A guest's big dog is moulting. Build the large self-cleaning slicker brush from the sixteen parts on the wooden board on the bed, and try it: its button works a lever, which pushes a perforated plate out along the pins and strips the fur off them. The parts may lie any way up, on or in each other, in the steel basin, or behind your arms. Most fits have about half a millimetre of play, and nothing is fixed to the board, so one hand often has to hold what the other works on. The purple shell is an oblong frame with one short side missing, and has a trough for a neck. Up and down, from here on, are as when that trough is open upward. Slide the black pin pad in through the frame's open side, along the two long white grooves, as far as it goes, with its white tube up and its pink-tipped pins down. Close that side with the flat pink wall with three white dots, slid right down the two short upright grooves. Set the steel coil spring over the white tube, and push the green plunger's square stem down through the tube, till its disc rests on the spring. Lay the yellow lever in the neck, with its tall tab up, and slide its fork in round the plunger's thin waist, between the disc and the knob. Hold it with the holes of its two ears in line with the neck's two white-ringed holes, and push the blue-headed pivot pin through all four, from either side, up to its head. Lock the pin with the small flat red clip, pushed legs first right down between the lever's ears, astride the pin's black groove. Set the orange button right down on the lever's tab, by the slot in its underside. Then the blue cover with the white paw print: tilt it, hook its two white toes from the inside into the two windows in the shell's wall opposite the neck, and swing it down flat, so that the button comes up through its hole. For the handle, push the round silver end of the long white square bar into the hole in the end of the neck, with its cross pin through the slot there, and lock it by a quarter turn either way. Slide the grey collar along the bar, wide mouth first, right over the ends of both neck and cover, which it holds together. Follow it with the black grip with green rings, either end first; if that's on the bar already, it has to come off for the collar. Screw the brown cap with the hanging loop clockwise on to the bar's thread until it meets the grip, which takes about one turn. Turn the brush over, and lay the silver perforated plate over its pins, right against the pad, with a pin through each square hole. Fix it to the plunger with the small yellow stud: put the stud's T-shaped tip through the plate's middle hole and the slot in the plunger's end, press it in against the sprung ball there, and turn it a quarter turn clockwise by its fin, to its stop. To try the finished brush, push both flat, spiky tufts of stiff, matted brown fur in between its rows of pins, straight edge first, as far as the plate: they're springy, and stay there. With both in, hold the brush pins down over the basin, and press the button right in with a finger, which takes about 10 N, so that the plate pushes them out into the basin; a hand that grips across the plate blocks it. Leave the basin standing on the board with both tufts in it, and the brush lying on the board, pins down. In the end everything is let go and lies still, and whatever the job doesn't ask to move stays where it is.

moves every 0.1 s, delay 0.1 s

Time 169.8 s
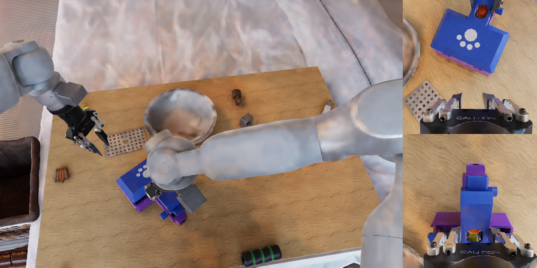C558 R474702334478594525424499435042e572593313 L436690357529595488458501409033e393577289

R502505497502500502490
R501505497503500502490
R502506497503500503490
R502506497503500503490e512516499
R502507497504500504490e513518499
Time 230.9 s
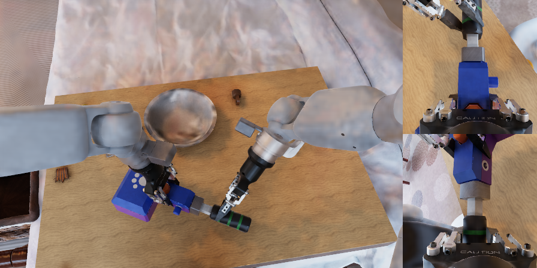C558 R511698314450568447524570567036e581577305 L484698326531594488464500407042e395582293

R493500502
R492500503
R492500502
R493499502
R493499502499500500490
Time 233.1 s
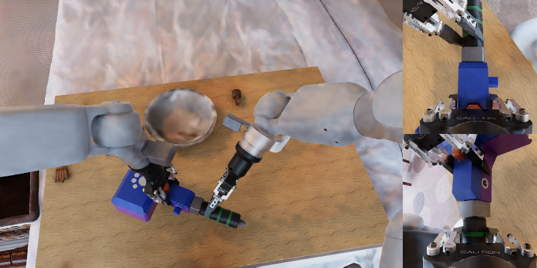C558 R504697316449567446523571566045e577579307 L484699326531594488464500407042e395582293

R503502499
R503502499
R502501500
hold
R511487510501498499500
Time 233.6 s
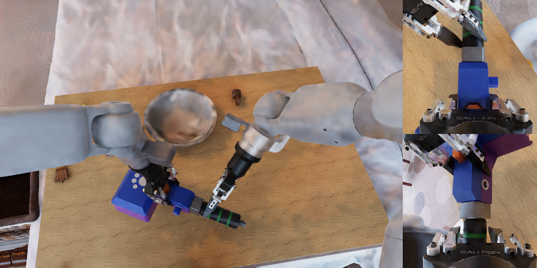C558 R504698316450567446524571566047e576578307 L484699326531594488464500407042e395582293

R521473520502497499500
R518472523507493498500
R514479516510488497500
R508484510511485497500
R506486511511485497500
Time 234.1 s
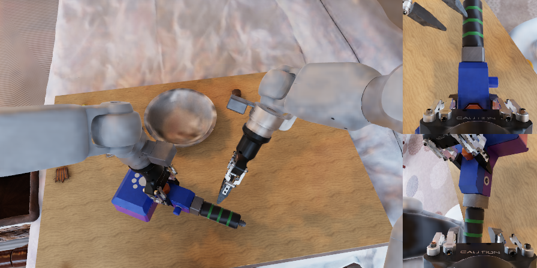C558 R513687323462575447515562577047e574571304 L484699326531594488464500407042e395582293

R505488511511485497500e496488494
R506490513512485497500e499491495
R504490513511485497500
R505492514511485497500
R504493515511484497500e497493496
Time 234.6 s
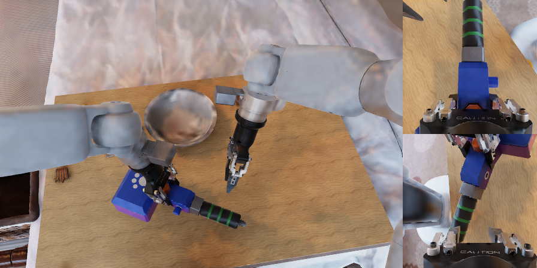C558 R517683329481587455495545589047e571564301 L484699326531594488464500407042e395582293

R506495516511485497500e501495497
R503495515510485498500
R505497516511485497500
R503498518511485496500
R504498518511484496500e502498498
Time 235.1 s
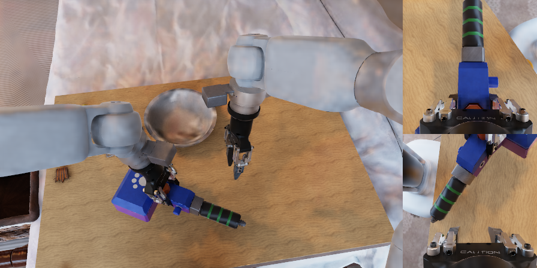C558 R522682338498596471472528592047e568561300 L484699326531594488464500407042e395582293

R504500519511484497500e507501499
R502502518510485498500
R504504519510485497500
R504503521511485497500e503501500
R505505523511485497500e508505502
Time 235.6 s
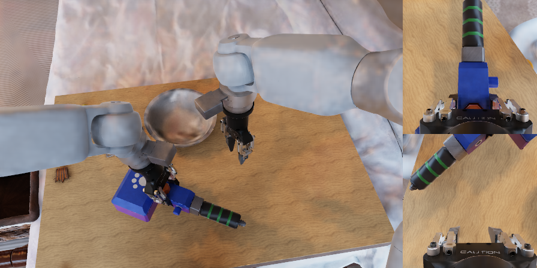C558 R525683350511599493447512584047e568559299 L484699326531594488464500407042e395582293

R502507522510485498500
R503509522510485497500
R504510523510485496500
R504510525510485496500e508511506
R504511526510485496500e512514507
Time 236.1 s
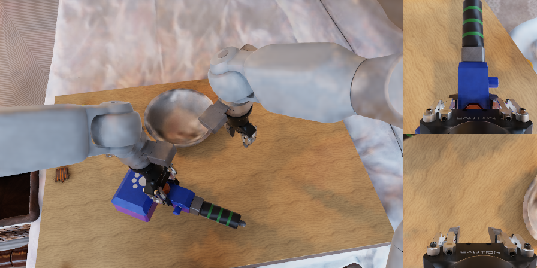C558 R528686365517597517426501567047e569561300 L484699326531594488464500407042e395582293

R502515525509485498500
R503516525510485497500
R505516527510486496500
R504518527510485496500e508518509
R504519529509485497500e511522510
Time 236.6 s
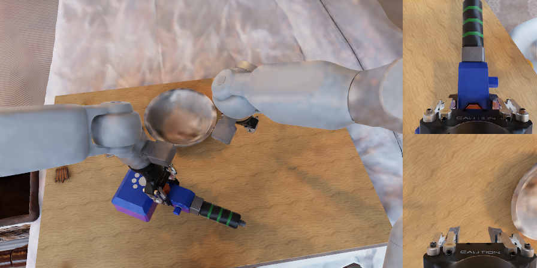C558 R530692381515590541410496543047e571567303 L484699326531594488464500407042e395582293

R503521527508487498500
R503513518506492498500
R503513518506492498500e506516506
R501515527508488497500e508522508
R503516519505492499500
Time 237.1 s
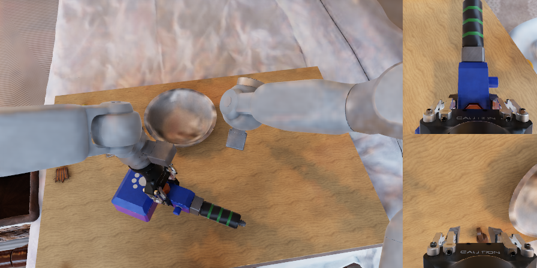C558 R532700394509583556403495522047e573575307 L484699326531594488464500407042e395582293

R503516519505492499500
R503516528508489497500
R505517523507492497500
R503516519505493498500e506522506
R501514519505493499500e508523505
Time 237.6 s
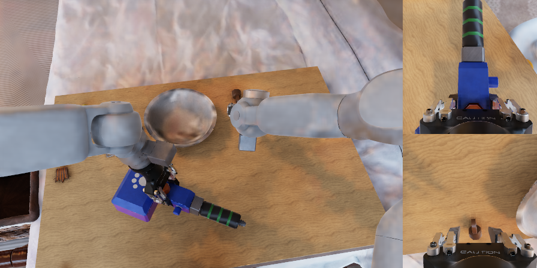C558 R533706405502575566400498505047e574583310 L484699326531594488464500407042e395582293

R502514516504495500500
R501511514503495499500
R501509512503496499500
R501506507e505512502
R500505505501498499500e507512501
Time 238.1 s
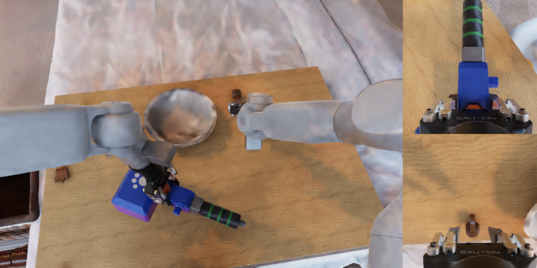C558 R533711412497571570400499497047e575591312 L484699326531594488464500407042e395582293

R500505506
R501505506501499500500
R499505506502498500500
R499505506502497500500
R499505505
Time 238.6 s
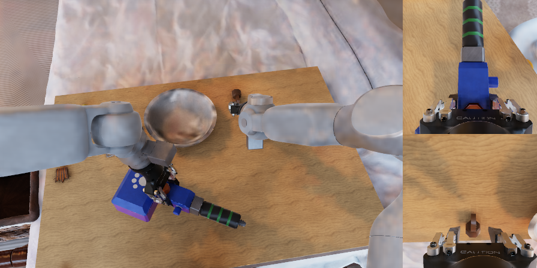C558 R534713415495570572400500493047e577595312 L484699326531594488464500407042e395582293

R500503503e505508500
Re505506500
hold
hold
hold
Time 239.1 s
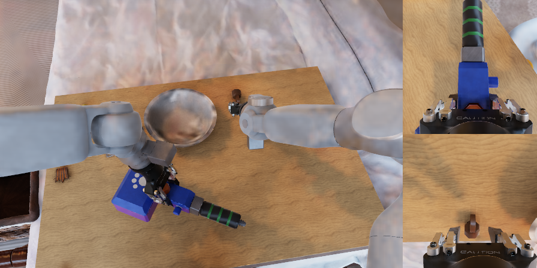C558 R534714416495569572400500493047e577598312 L484699326531594488464500407042e395582293

R500508508501500500477
R500514514501500500477
R499513510500500499483
R498510509500500500495
R497509510e499516502
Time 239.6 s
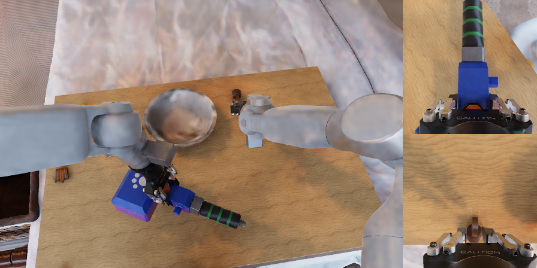C558 R534718420495569572400500493024e575602313 L484699326531594488464500407042e395582293

R498509509e501517501
R500508507
R501506506
R498505505
R496505505
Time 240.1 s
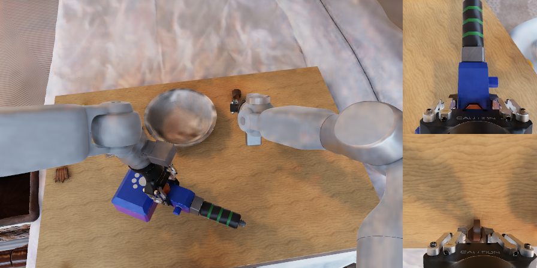C558 R534722424495569572400500493024e575608314 L484699326531594488464500407042e395582293

R497505505
R498504503e502510499
R497503502e504510499
R500502501
hold
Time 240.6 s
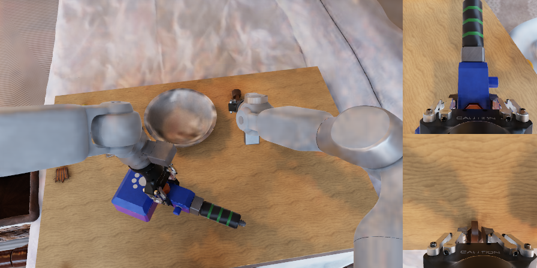C558 R533723425495569572400500493024e574611314 L484699326531594488464500407042e395582293

R500500500500500500476
R499500500500500500476
R499500500500500500485
R500500500500500500491
R500500500500500499491
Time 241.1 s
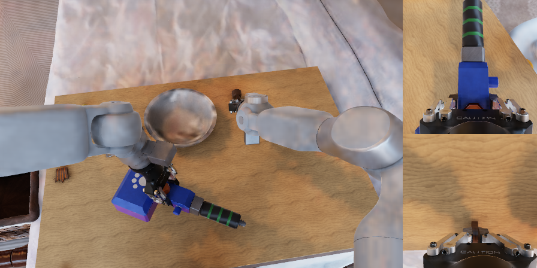C558 R533723426495569572400500493010e575611314 L484699326531594488464500407042e395582293

R500500500500500499491
hold
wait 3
R499486495498501502491
R498471490495502503491
R496473483491505505491
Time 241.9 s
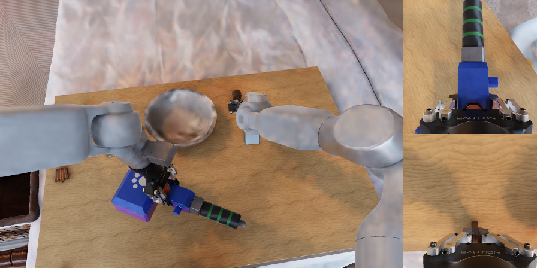C558 R533719423495572569400499495010e576608314 L484699326531594488464500407042e395582293

R494484476487507507491
R493495470484507507491
R495494471485508507491
R494494472485508507491
R494495471485508507491
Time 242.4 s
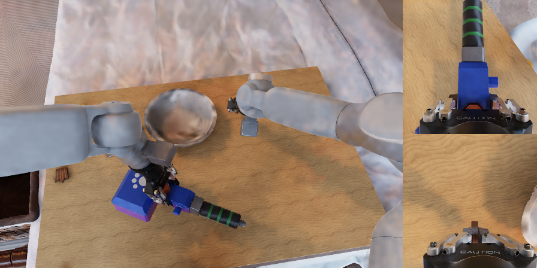C558 R530716407494588547401487511010e581600312 L484699326531594488464500407042e395582293

R494494473485508507491
R495495472485508507491
R495494474485508507491
R496495473485508507491
R496495474485508507491
